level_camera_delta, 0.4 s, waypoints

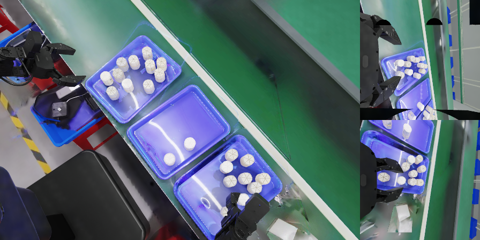R 213 908 -16, 34 86 38, 76 -1 -65, 55. L -345 865 459, 68 67 32, 42 0 -91, 108. Camera 1021, 0 96 28, 100 0 0

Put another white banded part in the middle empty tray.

R510508512499498502501 L500500500
